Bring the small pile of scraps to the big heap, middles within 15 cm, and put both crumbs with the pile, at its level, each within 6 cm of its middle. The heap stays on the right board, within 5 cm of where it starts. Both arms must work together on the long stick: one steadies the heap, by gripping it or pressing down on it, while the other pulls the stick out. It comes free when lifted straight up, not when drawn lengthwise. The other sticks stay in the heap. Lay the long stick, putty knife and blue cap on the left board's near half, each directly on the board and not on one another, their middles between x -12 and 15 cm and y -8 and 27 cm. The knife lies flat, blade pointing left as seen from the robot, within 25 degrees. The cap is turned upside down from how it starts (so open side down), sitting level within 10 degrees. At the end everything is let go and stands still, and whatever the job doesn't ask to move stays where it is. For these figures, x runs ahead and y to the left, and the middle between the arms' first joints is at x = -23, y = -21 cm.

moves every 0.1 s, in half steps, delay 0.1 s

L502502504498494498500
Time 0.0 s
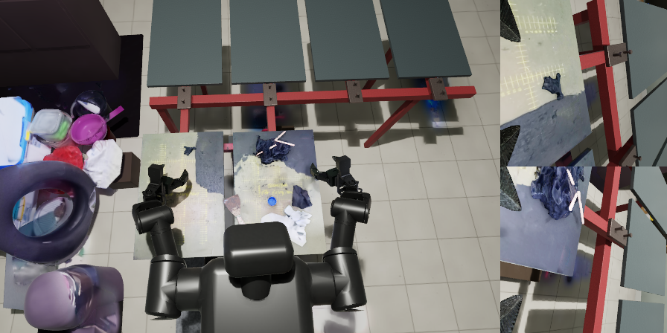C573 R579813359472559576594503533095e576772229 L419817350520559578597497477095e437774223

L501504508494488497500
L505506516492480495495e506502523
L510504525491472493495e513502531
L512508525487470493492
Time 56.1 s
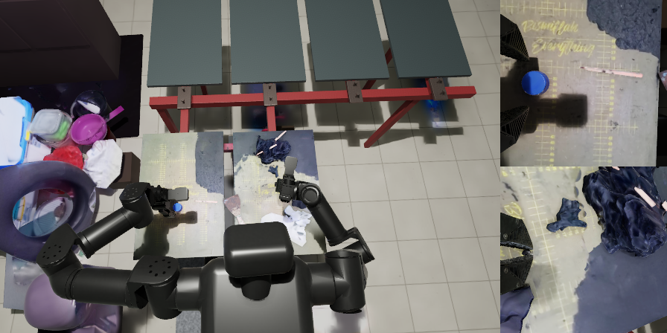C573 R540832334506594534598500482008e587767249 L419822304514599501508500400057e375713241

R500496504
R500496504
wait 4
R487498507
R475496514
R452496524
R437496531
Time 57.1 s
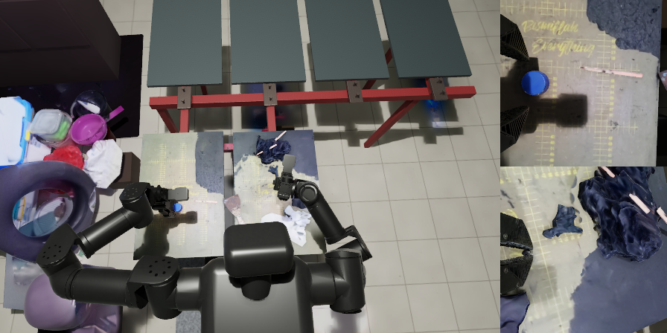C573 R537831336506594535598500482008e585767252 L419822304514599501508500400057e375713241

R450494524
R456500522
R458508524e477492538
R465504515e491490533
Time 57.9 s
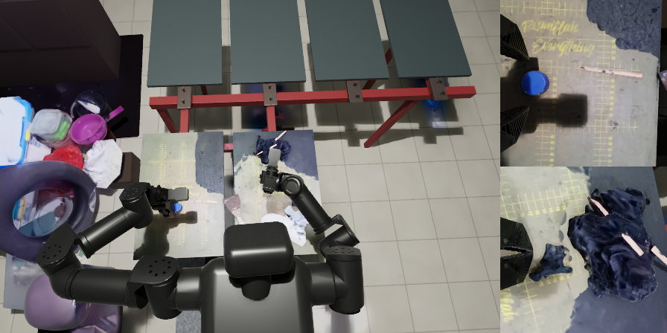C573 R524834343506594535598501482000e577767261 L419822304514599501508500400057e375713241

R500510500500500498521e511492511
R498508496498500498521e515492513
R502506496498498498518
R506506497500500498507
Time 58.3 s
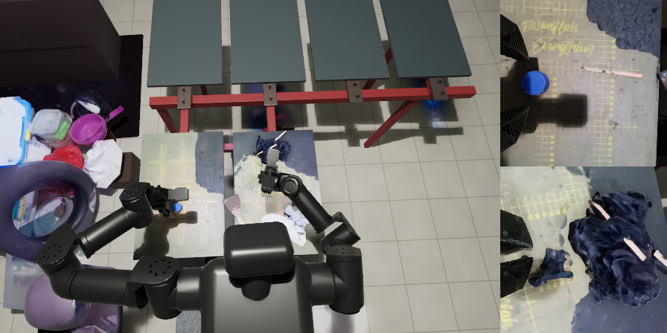C573 R523835343506594535598501482016e577766263 L419822304514599501508500400057e375713241

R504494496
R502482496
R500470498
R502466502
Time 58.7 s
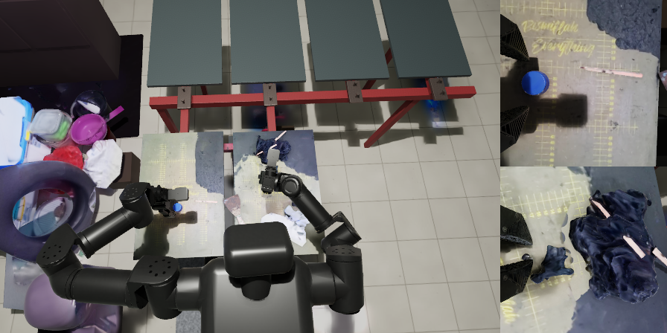C573 R523833342507594535598500482020e578766263 L419822304514599501508500400057e375713241

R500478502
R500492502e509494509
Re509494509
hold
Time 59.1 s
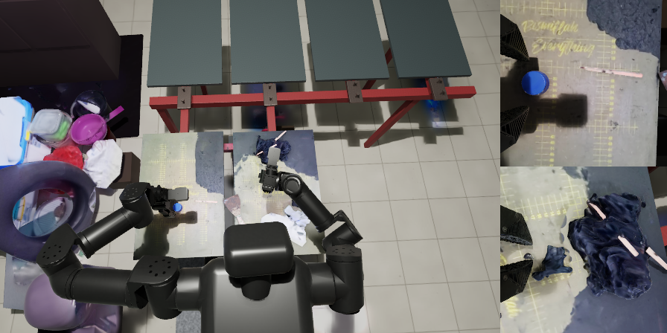C573 R524830342507594535598500481020e579765263 L419822304514599501508500400057e375713241

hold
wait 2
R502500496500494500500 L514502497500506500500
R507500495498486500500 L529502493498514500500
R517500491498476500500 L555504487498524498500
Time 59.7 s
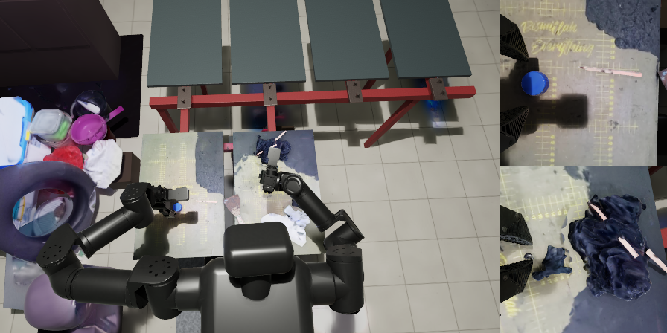C573 R524829342505594535599500485020e581764264 L420822303513599501505500400057e375714242

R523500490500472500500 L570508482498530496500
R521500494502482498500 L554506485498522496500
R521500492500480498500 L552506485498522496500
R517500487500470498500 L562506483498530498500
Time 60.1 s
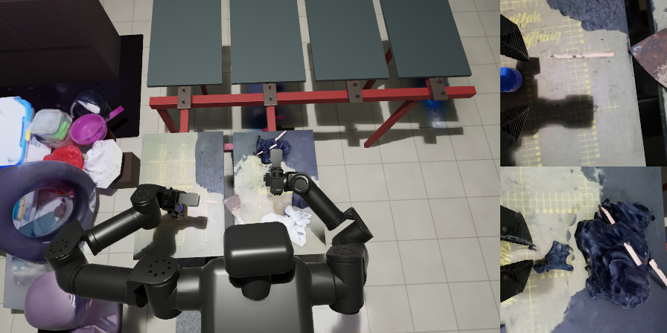C573 R526829340499594535600501501020e588761265 L431823301515599498488499401057e376717245

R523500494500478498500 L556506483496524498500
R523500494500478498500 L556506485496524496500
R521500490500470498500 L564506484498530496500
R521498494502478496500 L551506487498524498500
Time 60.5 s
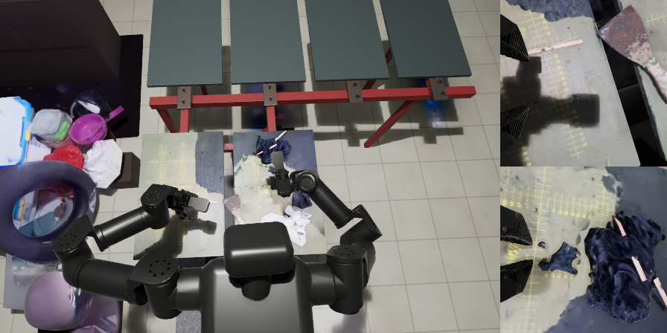C573 R529830337492594533598501520020e594758266 L442823298516599493470498405057e378721249

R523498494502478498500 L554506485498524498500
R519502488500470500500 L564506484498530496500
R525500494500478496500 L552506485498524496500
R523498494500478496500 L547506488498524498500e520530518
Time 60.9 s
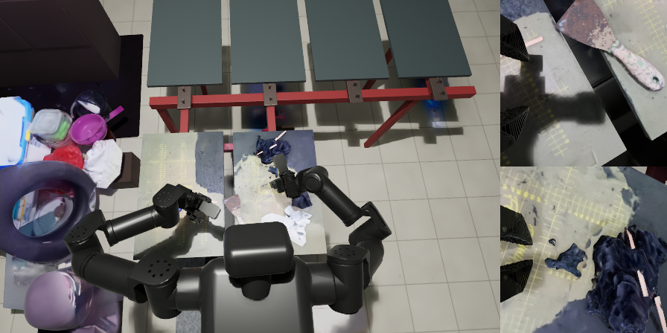C573 R532830335486594531593501538020e600753267 L454824295516598489453498412057e382726254

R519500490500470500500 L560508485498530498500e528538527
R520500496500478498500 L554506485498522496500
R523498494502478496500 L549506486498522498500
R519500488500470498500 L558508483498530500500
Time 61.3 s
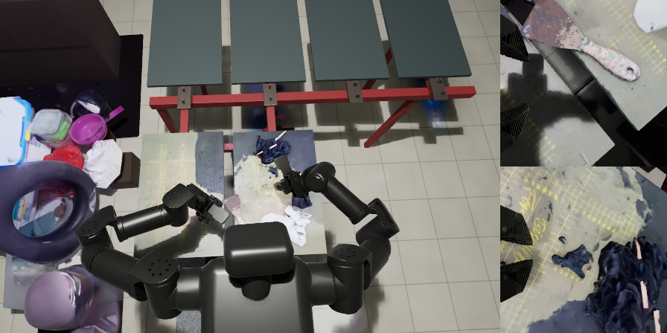C573 R535830333481594528585501553020e605749269 L463825293516598486438498421057e386731259

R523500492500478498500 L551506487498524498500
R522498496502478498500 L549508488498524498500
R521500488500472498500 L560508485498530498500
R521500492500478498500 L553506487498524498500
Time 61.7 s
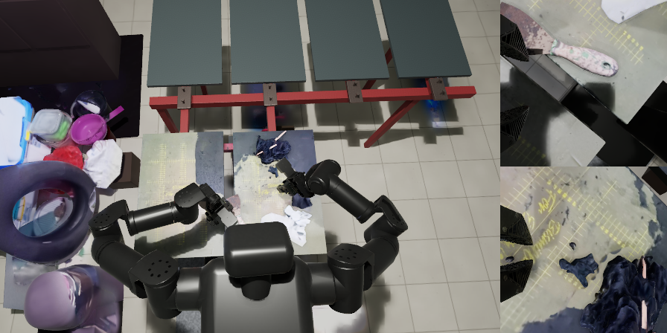C573 R538830330476594524573501568020e609744270 L474826290514597482424498435057e392736265

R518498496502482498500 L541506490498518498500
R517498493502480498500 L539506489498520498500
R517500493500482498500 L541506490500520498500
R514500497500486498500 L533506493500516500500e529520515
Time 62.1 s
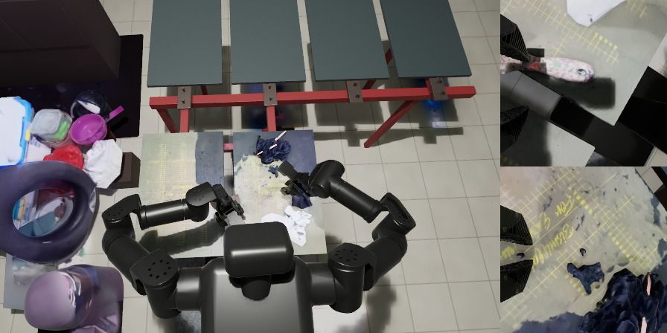C573 R541830328473594520562501578020e613739270 L484826288513597479415499447057e399739270

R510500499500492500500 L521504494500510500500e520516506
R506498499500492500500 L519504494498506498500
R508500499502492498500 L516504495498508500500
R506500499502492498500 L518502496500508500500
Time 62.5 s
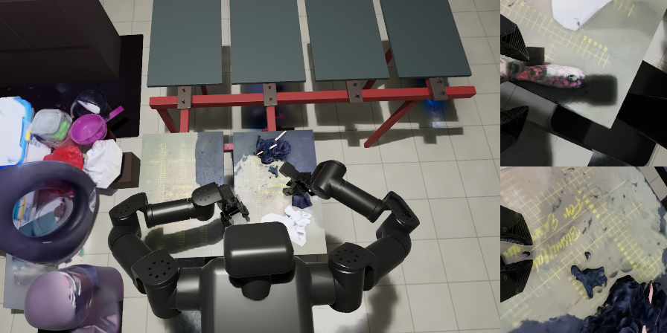C573 R542830328472594518556501583020e615736271 L488827287511597478412499453057e402742272

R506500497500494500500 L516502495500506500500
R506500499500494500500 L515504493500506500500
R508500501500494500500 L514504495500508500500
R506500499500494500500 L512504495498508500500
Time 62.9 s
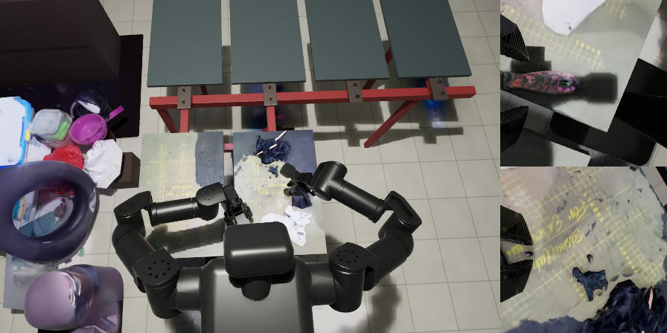C573 R543830327471594517552501585020e616734270 L491827286511597477410500457057e405743274

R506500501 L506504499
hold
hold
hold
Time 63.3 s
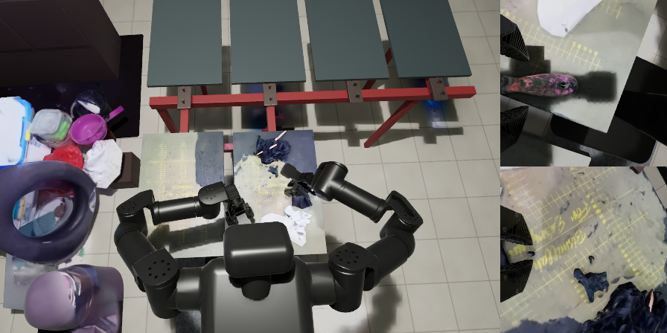C573 R544830327470594516550501586020e617734270 L493827286510597476409500459057e407743275

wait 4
R500502500 L500504496
R500506500 L501510492
R500506500 L501508494
R500508498 L501510494500502500500
R498508498 L500514496
R498506498 L501512494
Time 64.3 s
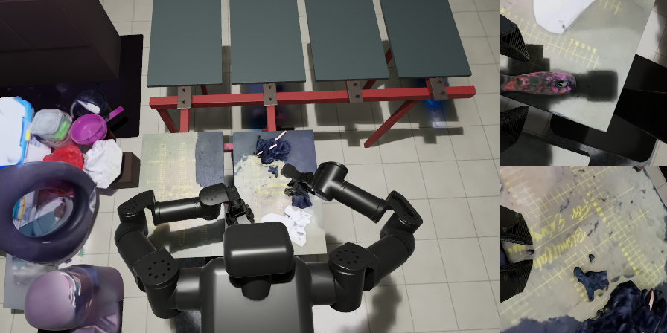C573 R544831327470594517550500586020e616734270 L492829285510597476408499460057e407743275

R500508498 L500512496
R500510498502500498500 L502514496
R500510496 L500512496
R498508496 L500512496
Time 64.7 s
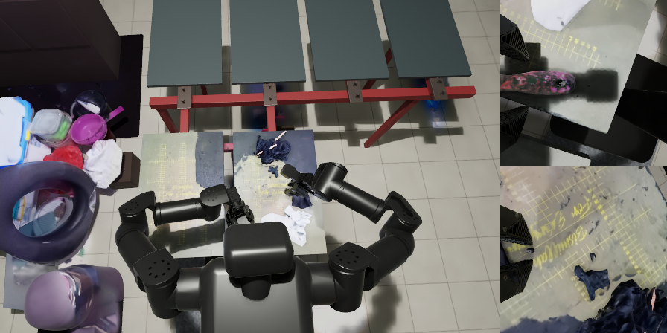C573 R544832328471594518550499586020e616734270 L492831284510597476408499460057e407744274

R498508498 L500514498
R498508498 L500510498
R498508496 L500512498
R498510498 L502514500
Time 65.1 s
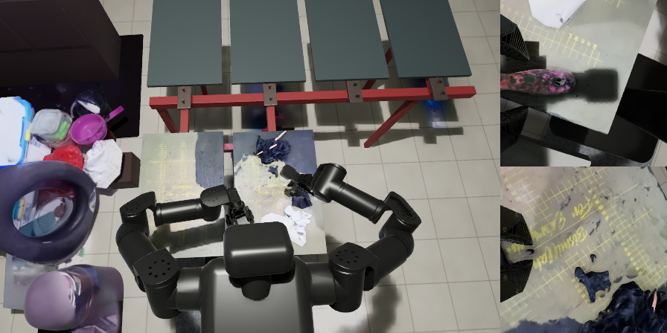C573 R544833327471594518550499586020e616735270 L492833284510597476408499460057e408745274

R500508498 L500512498
R500508496 L502506498
R500510498
R500512498
